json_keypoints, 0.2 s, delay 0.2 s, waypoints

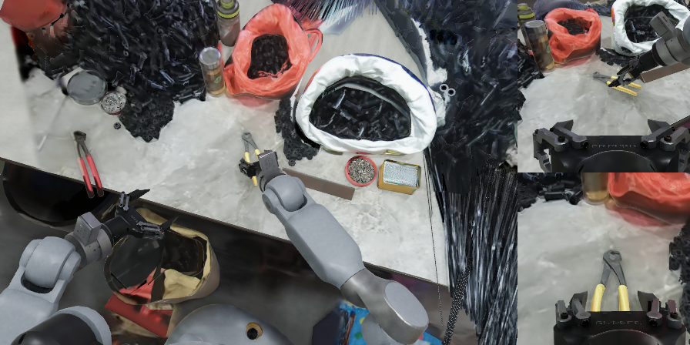R 577 225 20, 48 52 -71, 74 -67 0, 69. L 301 330 181, 78 -23 -58, -27 -96 1, 102. Camera 160 -7 1143, 31 16 -94, 46 -89 0
{"right": {"points": [519.7, 162.0, 104.9, 543.9, 254.6, 20.0, 609.7, 194.8, 20.1]}, "left": {"points": [207.0, 357.8, 249.9, 284.5, 271.6, 181.5, 317.8, 388.7, 180.0]}}

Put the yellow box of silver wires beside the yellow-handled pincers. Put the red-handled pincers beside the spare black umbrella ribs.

{"right": {"points": [512.1, 153.9, 128.9, 535.8, 246.8, 44.1, 602.2, 187.0, 44.1]}, "left": {"points": [205.4, 373.1, 242.9, 291.9, 310.4, 172.7, 308.5, 397.0, 171.2]}}
